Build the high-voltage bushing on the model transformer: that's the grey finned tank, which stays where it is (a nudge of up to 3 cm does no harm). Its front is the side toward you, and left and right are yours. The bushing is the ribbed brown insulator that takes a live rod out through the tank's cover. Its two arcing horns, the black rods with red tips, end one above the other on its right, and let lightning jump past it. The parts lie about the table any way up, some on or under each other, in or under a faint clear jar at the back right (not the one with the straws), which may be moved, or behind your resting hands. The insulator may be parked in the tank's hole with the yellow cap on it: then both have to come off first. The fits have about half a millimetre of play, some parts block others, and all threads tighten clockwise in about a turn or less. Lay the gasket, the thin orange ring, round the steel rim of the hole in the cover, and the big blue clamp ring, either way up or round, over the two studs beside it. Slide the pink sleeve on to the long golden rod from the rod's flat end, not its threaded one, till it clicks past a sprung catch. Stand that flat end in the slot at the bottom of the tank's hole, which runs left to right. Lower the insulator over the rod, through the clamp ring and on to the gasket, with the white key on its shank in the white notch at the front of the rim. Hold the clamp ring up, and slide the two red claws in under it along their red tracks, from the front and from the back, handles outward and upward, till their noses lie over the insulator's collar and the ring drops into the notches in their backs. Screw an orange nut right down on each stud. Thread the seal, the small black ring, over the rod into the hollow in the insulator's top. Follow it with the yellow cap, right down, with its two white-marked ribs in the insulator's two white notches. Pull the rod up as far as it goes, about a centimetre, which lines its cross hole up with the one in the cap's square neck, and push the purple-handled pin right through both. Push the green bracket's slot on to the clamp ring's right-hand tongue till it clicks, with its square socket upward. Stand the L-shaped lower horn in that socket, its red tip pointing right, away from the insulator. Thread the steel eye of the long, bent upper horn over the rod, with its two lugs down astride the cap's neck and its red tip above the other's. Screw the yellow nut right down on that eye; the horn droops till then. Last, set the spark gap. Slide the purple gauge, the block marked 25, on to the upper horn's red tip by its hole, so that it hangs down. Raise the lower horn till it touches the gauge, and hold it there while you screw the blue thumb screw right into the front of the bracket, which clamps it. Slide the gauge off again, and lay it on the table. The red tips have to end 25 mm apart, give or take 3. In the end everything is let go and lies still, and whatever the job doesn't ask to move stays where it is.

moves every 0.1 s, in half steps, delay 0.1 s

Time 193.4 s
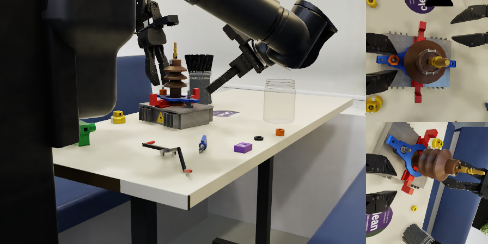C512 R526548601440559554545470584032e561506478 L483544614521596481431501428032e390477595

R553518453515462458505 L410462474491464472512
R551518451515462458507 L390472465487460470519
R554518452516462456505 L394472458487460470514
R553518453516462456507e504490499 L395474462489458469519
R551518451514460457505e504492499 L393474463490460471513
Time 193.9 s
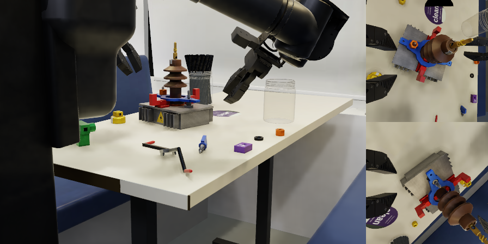C512 R538553588449574543496448586041e564501476 L460535607550585485460507409053e354476581

R550516452515460458507 L392476464488460472518
R551514454515460458505 L395474462487460470513
R551512454515462458507 L399480464488460472517
R551514454515462458506 L406484467488464475511e448450347
R550512452517460457508 L436490476491476482510e475456394
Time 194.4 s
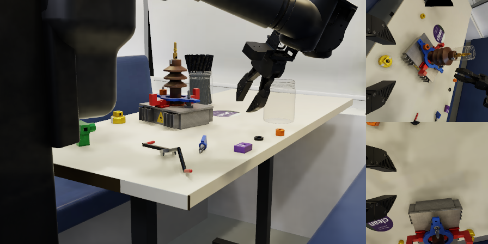C512 R549558577463585538451448570049e565497475 L437528600572569498493505400074e327472547

R546508454517460457505 L454498485494484492506
R545508453515460458507 L482498491497492495500
R543512452515458458505 L493502497
R544512451517458457507
R541512450517460457505
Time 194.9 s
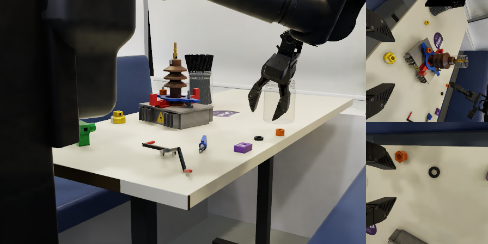C512 R563563563486590542411470534059e568493465 L427526596578562505506500400084e324466531

R537512451514462459507
R534514453510462462505
R523510466508474473500
R511510473506484484500
R503506486503492493500
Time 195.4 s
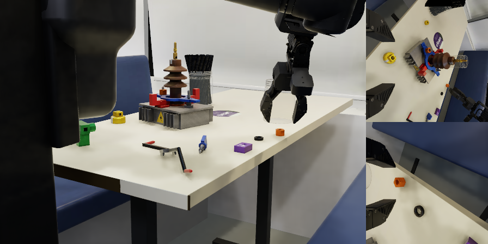C512 R573565554501587550400498505066e570489450 L427526596578562505507500400084e324466531

R499504491
hold
hold
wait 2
R498506504498500501494
R499512506498500501494
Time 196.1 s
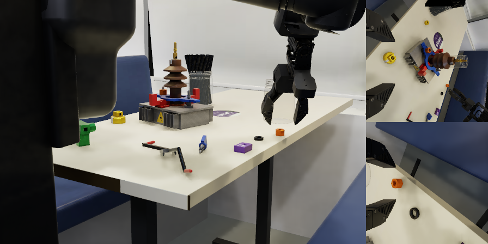C512 R573566552501586550400500503066e569488447 L427526596578562505507500400084e324466531

R499522513500502500477
R500530517500504500479
R498536518500504500482
R501534519500502500491
R502522511
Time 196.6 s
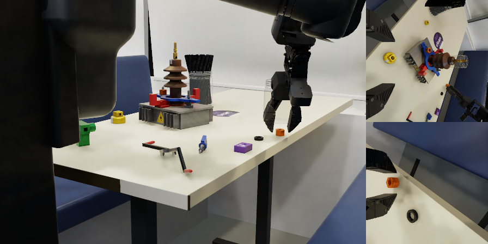C512 R573572556502587550400500504042e569491450 L427526596578562505507500400084e324466531

R501508504
R501500502500500500471
R499500503500500500471
R499500503500500500478
R498500501500500500488
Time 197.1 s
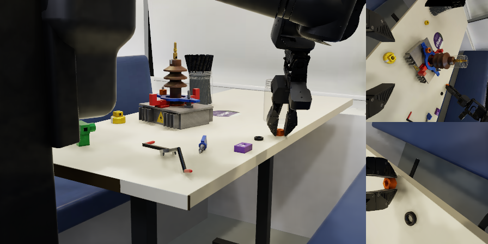C512 R573573557502587550400500504024e569493452 L427526596578562505507500400084e324466531

R500500500500500500488
R501500502500500500488
R501488502
R498474501
R476454518500488500490
R455440533502476499490
R425432553503462501490
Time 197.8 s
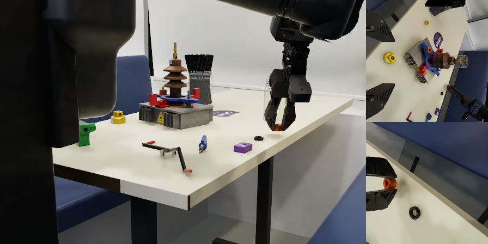C512 R570568557499587549400499499024e569491454 L427526596578562505507500400084e324466531

R411436557502454499490
R405436564503452498490
R404436562503452498490
R405438559502454499490
R405438559502454499490
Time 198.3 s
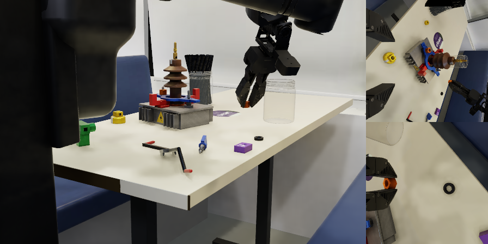C512 R547553570479587545408499460024e569487470 L427526596578562505507500400084e324466531

R406438558502452499490
R409440559502452499490
R419450552501446497490
R429462545502440496490
R449476535502440496490
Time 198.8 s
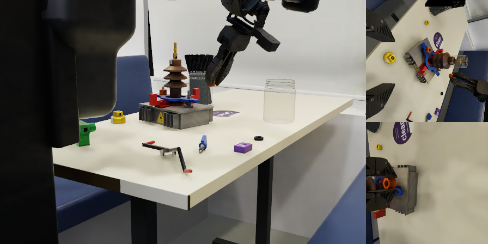C512 R523540583460586531436499423024e566477489 L427526596578562505507500400084e324466531

R457486526501442497490
R467494520499442498490
R469498518500440500490
R473502518502442499490
R473502518502442499490
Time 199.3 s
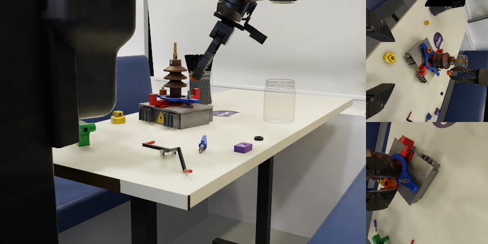C512 R512537588450586506487499401024e558473503 L427526596578562505507500400084e324466531

R477514516500450500490
R480528513500460500490
R490530507499480498490
R496524505
R502512503e496490505
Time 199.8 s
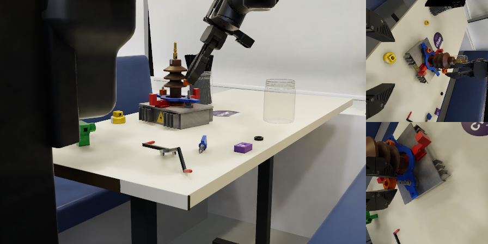C512 R507541590451587489521500402024e548475514 L427526596578562505507500400084e324466531

R499504503e498486504
R504498502
R501498504
hold
hold
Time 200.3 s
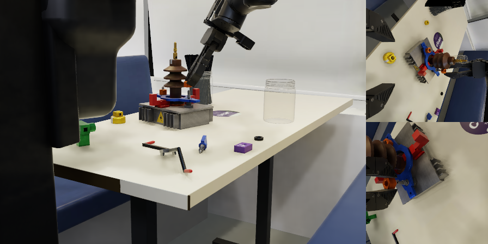C512 R507542590451587489521499402024e548474515 L427526596578562505507500400084e324466531

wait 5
R503504501
R503508501
R503508501
R502510499
R502510499e500488500
R502514499e498486501
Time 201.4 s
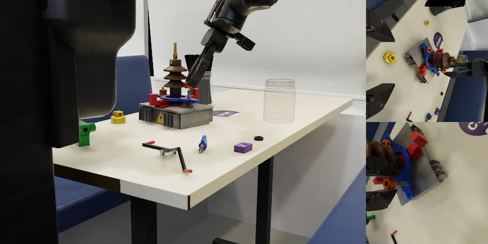C512 R508544590451586489521500402024e547475515 L427526596578562505507500400084e324466531

R506514498
R504512499
R500512500
R499514498
R499516498
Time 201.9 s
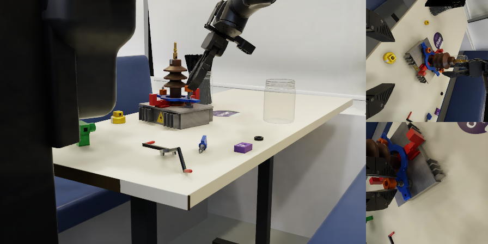C512 R508546590451587489521500402024e547474516 L427526596578562505507500400084e324466531

R501514497
R502514499e497492502
R500510500e498488504
R502508499
R500510500
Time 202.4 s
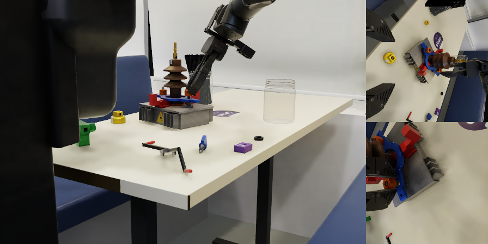C512 R508549590451587489521500402024e546473516 L427526596578562505507500400084e324466531

R500512500
R500514500
R500510500
R500500500
hold
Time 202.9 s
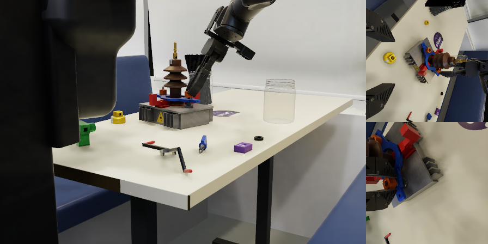C512 R508550590451587489521500402024e546474516 L427526596578562505507500400084e324466531

R500500500
hold
R501500497500520500490
R499500498500540500490
R501500497502546499490
